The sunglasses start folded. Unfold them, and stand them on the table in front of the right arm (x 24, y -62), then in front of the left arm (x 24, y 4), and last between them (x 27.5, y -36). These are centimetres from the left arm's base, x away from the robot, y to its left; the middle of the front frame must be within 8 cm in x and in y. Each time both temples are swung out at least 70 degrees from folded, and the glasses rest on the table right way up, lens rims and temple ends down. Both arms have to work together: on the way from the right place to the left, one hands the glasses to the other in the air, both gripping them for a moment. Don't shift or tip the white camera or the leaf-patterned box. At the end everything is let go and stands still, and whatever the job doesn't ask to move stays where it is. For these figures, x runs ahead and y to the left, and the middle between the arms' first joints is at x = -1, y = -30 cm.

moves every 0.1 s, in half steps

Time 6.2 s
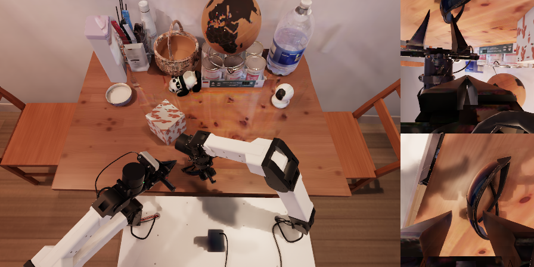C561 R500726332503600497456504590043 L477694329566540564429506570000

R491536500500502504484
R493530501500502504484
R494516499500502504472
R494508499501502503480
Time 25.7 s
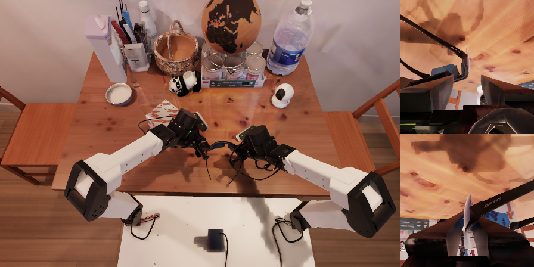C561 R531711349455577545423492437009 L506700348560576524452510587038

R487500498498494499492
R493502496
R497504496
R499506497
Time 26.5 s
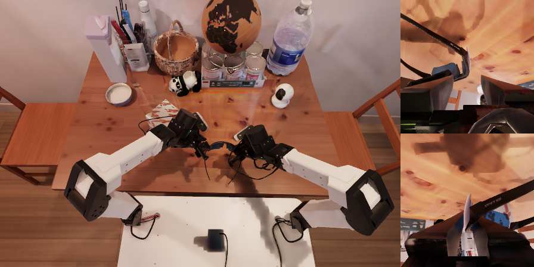C561 R529711349454577544424492435009 L506700348560576524452510587038

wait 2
L505508503
L511516505500502500500
L521530513501504498500
L529540514501506498500
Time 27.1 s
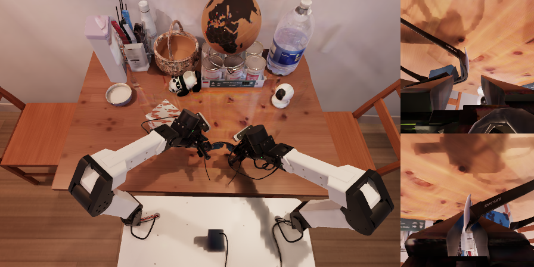C561 R529711349454577544424492435009 L508704350560577523453510588038

L532542512500506496495
L532538512500504496495
L525526508502502496479
L518518505501500498481
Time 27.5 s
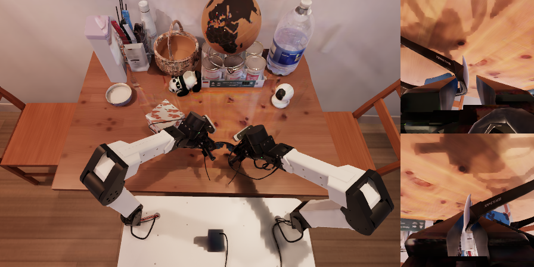C561 R529711349454577544424492435009 L513711352562576522456510589020

L508508502500500500481
L502506501500500500490
L499502502500498500492
L499502502500500500492
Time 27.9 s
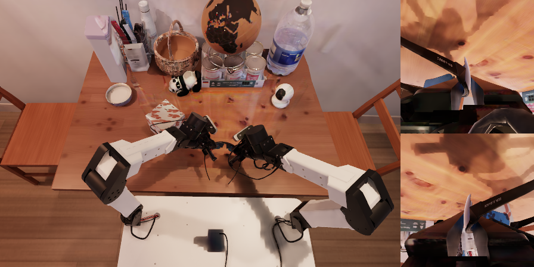C561 R530711349454577544424492436009 L514712352562576522455511589009

L499502502500500500493
hold
hold
hold
R500500500500500500504
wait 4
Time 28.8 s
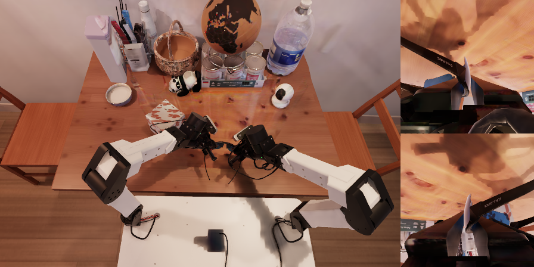C561 R530711349454577544424492436009 L514712352562576522455511589009

R498500499500500500514
R501498498500500500510
R504492497500500500521
R509488496500502500515
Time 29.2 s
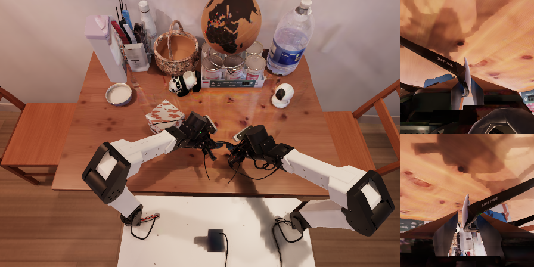C561 R529710348453577543425491434030 L514712353562576522455510589009

R520470488500502500509 L498500499
R530452480 L493500496500496500493
R540448478 L464496495500486500493
R545456478 L439492496501478498493
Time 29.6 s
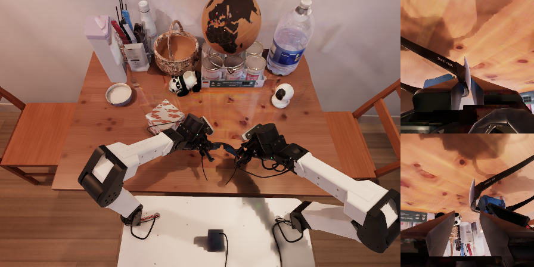C561 R535701345452576544425491434035 L509712351560576525451510587008

R541476485 L428492497501472498493
R534486490 L426494496498472499493
R531492496 L425494498498472499493
R519494498 L450496497498480499493
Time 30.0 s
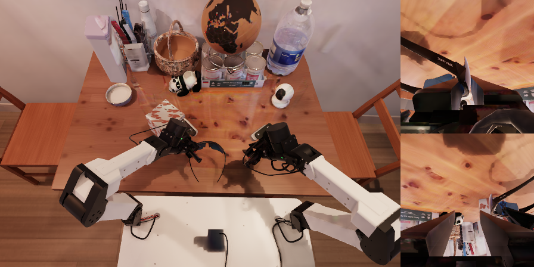C561 R541698343453577543425491435035 L496711351556575535437510577008

R517496497 L451500495497480501493
R521494497 L437500493498476499493
R525494499 L423502493499472502493
R518498500 L449502494497482501493
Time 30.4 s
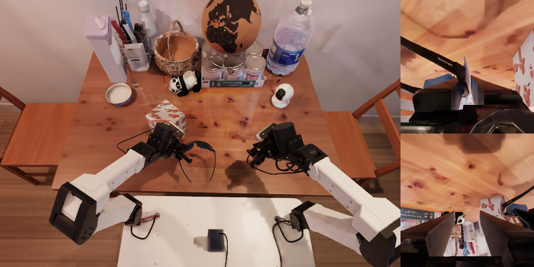C561 R544697342453577544425491435035 L485711350550575543427510568008

R516498499 L449504494498482499493
R519496498 L437506493498476499493
R521496497 L426508492498472499493
R514498498 L451506495498482499493
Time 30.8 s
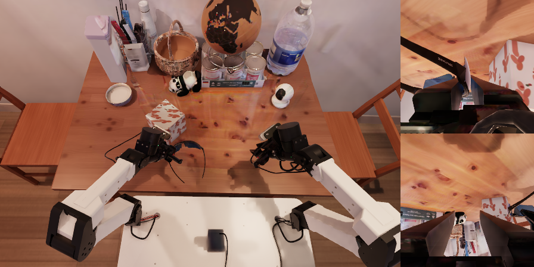C561 R547696342453577544425491435035 L473712349543575549418510556008

R513500497 L452508494498482499493
R516500499 L439510492500478500493
R519498498 L427514490500476500493
R513498497 L454510493498486499493
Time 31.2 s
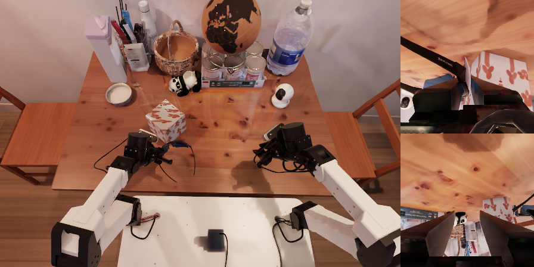C561 R549696342453577544425491435035 L461714348535575556410510543008

R512500499 L457512492498486499493
R513500500 L444516492500482500493
R516500499 L429520489500476500493
R511500496 L457512492500486500493
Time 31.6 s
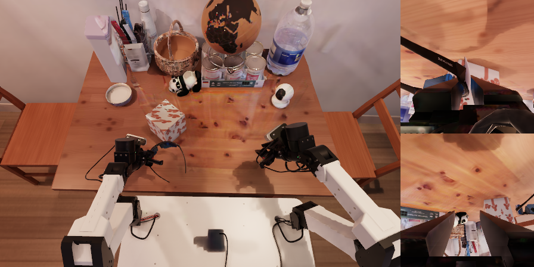C561 R551696341453577544425491435035 L450717347527576560405510531008

R510500498 L459514493500488500493
R512500499 L445520493501484498493
R513500500 L434524494501478498493
R510500498 L461512498503488499493
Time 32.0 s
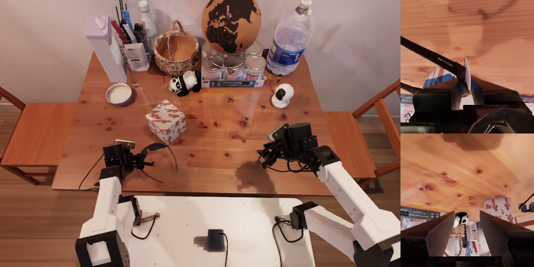C561 R553695341453577544425491435035 L439721345519576562402510518008

R508502497 L460512500503488499493
R510502498 L447520498503484499493
R512500499 L442524495502482501493
R514500498 L456524498504488500493
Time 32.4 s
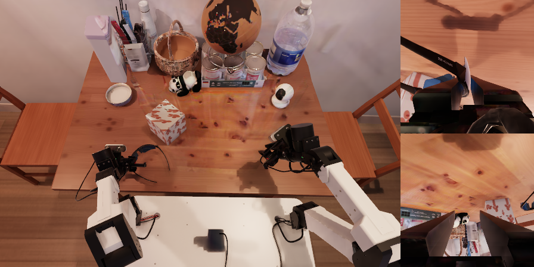C561 R555696341453577544425491435035 L429726344511577563401510505008

R517500497 L466524501504490500493
R517502497 L483518503504496500506
R515502496 L495508506
R515502496 L502502505504502500514
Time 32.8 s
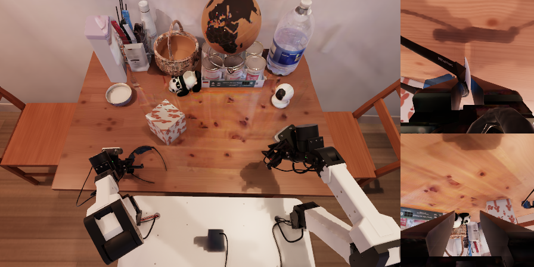C561 R558696340453577544425491435035 L426730344509576564401510502011

R517502497 L501500503502502501514
R515502496 L501496498502502501522
R513502497 L502494496500500500514
R508500497 L501480485501500498507
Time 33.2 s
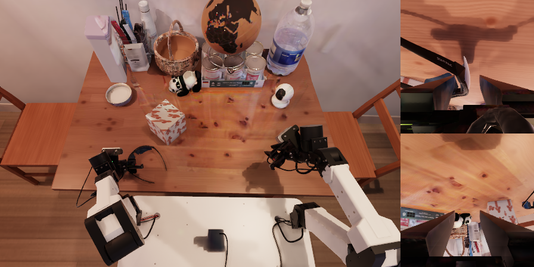C561 R560696340453577544425492435035 L426729344509576565400509502034

R505500498 L498470477
L502476483
L506482483
L505478482
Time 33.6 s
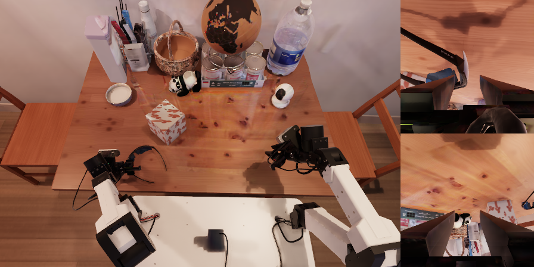C561 R560696340453577544425492435035 L425725340508575565400509502035

L504476484
L505480487
L505482489
L504486493
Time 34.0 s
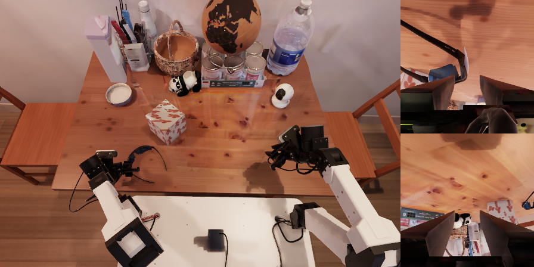C561 R560696340453577544425492435035 L424722338508576565400510502035

L504486493
L504484493
L504482491
L505488494
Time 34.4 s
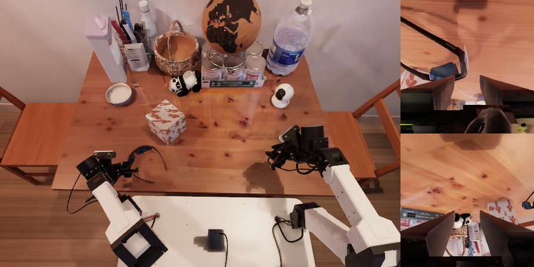C561 R560696340453577544425491435035 L424720337508576565400510502035

L505492498
L504494500
L504494500
L504494500
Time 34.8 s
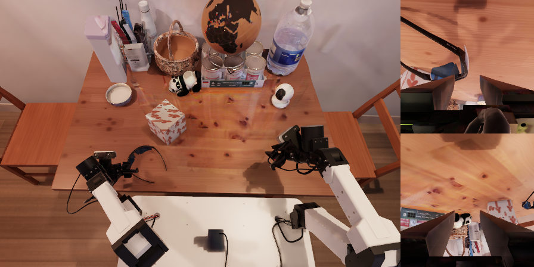C561 R560696340453577544425491435035 L424720336509576565400510502035

L504494502
L502496501
hold
hold
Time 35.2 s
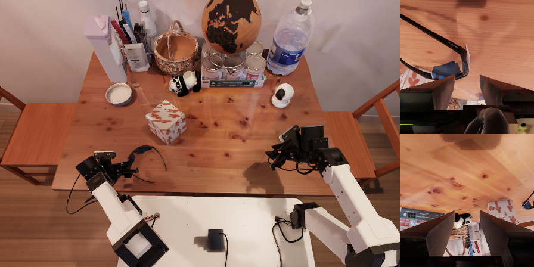C561 R560696340453577544425491435035 L425719336510575565401510503035

hold
hold
L502508505
L502516510
L501532521497496501500
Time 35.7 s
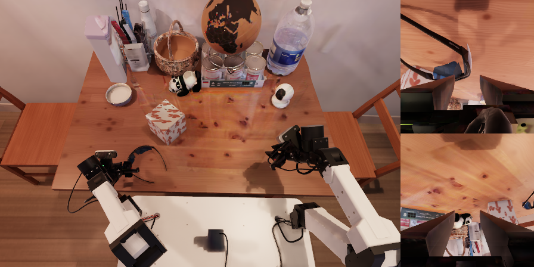C561 R560696340454577544425491435035 L426721338511575565401511504035

L501544530497494501500
L497544532499494502500
L495538531501494503500
L495526524503494504479
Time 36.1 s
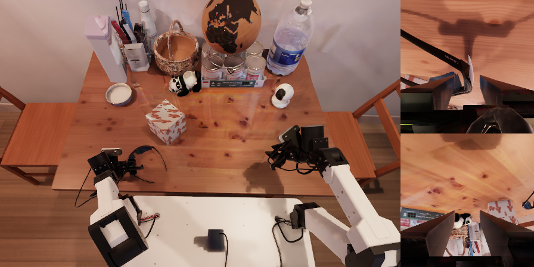C561 R560696340454577544425491435035 L427729343510576564401511503030

L494516517503494504479
L495508511501496503476
L496506504499498502485
L496504500499498502493
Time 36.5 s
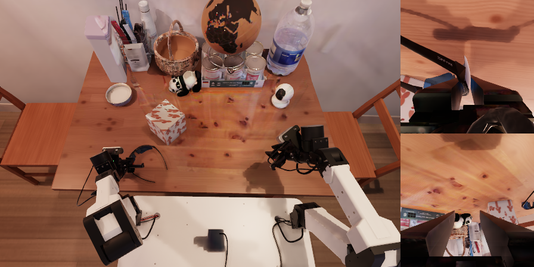C561 R560696340454577544425491435035 L426730345510575565401511502008

L496504498499498502493
L506492496499500502493
L515482496499502502493
L541476494498510499493
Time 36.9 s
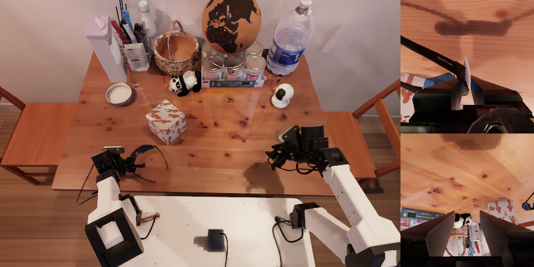C561 R560696340454577544425491435035 L429727345510575565401509505008

L560474492498514499493
L556478490496512498493
L555482492496510498493
L564484494498512499493
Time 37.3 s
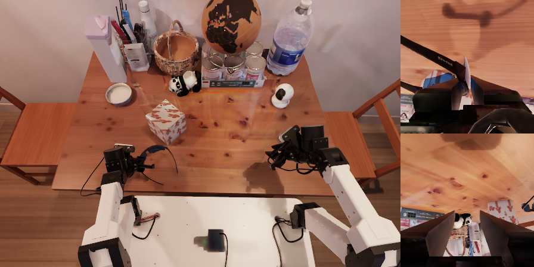C561 R560696340454577544424491435035 L441723343518575563402510517008

L570482495498514499493
L541488498498508499493
L542490501500506500493
L557490502500512500493
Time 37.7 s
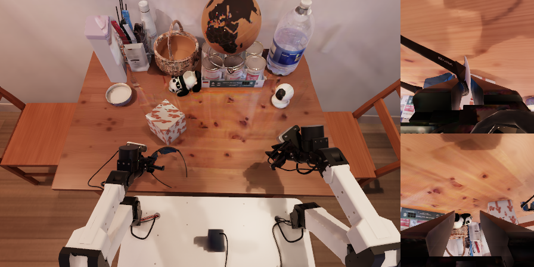C561 R560696340454577544424491435035 L453721342525576560404511527008

L570484504502516501493
L543486508504506500493
L544488511503506499493
L558492514503512499493
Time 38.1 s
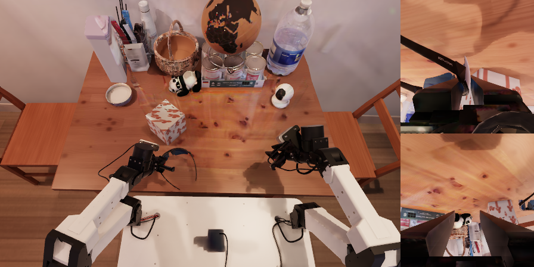C561 R560696340454577544424491435035 L464720342531577556408511537008

L573490515503516499493
L546490514505508498493
L547492517505508498493
L560498519504512500493
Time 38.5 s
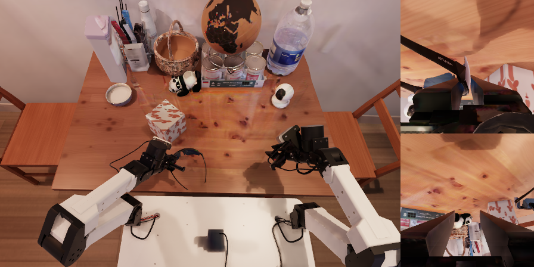C561 R560696340454577544424491435035 L475720343536577552412511546008

L576498523505516498493
L549496518505508498493
L548498520505508498493
L560504523503512499493
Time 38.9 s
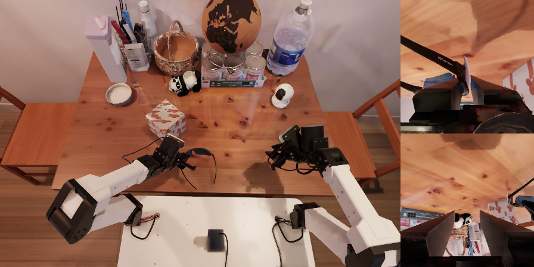C561 R560696340454577544424491435035 L486721346541577548416510554008

L574506526504518497493
L551500519505512498493
L552504517505512498493
L561512522503514499493
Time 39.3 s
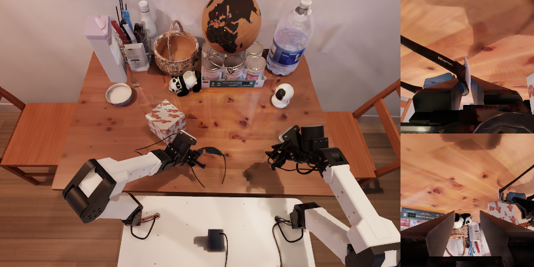C561 R560696340454577544424491435035 L497723349545577545422510561008

L572514525504518497493
L551506519504514497493
L549512518504514497493
L559522521503514499493
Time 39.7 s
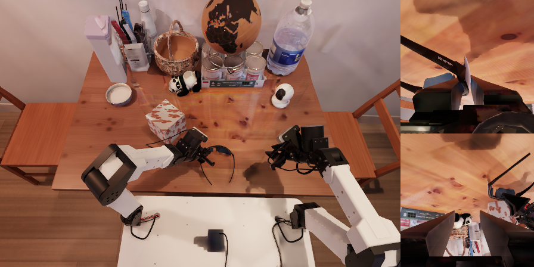C561 R560696340454577544424491435035 L507726353550577540428511569008

L548518515503512499493
L529514510503508499493
L516518508
L511516505503502499514
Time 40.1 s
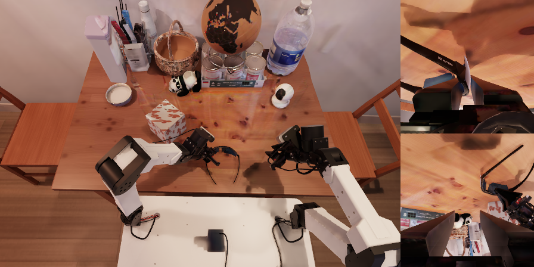C561 R560696340454577544424491435035 L512730354552577538431511572010

L507508504
L502506501502500501519
L498506499500500500510
L494500495499500502510
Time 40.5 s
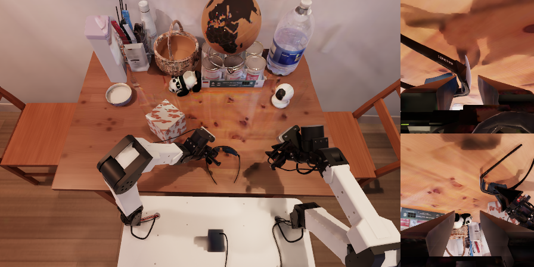C561 R560696340454577544424491435035 L513730354553576538432511572030

L490492493499500502506
L479474487
L470464480
L465450476
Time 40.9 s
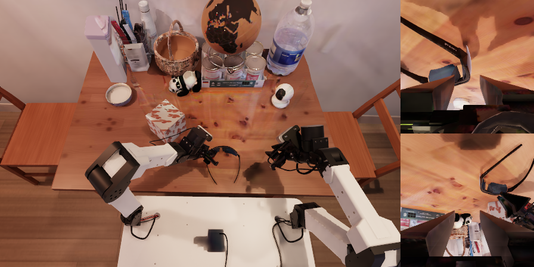C561 R560696340454577544424491435035 L510722352553575539432511572034

L463442472
L460426473
L460412473
L463406475
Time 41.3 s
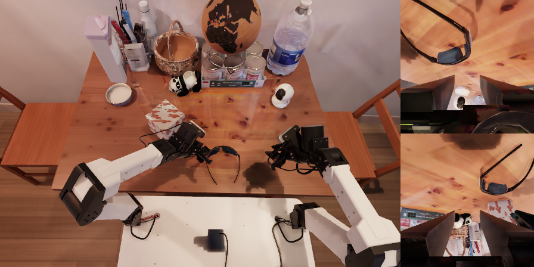C561 R560696340454577544424491435035 L503705347554575539432511572034

L464410473
L471436478
L479460485
L486488493
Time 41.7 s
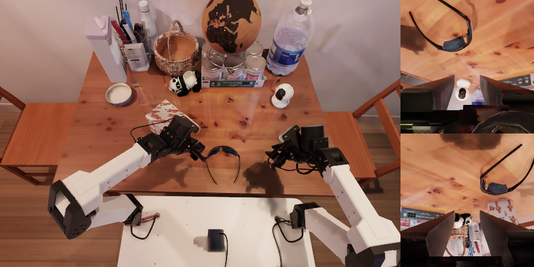C561 R560696340454577544424491435035 L499693344553576538432511572034

L494496499
hold
hold
hold
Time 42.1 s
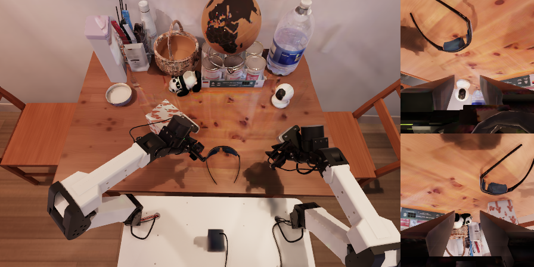C561 R560696340454577544424491435035 L498692344552576538432511572034

hold
hold
hold
hold
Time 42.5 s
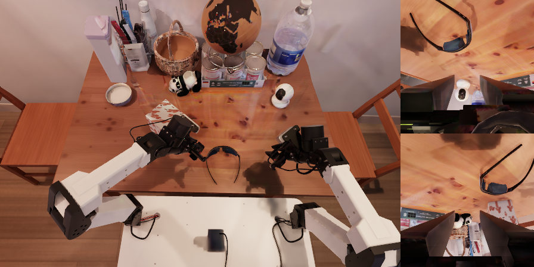C561 R560696340454577544424491435035 L498692344552576538432511572034

hold
hold
hold
hold
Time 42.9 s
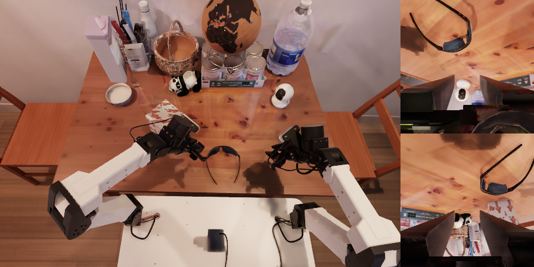C561 R560696340454577544424491435035 L498692344552576538432511572034

hold
hold
hold
hold
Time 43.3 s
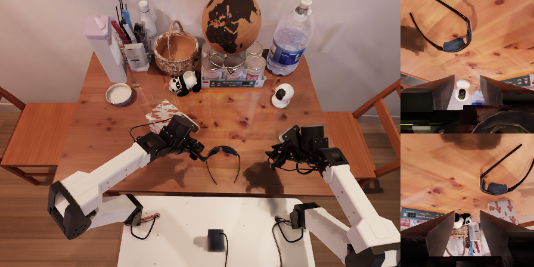C561 R560696340454577544424491435035 L498692344552576538432511572034

done
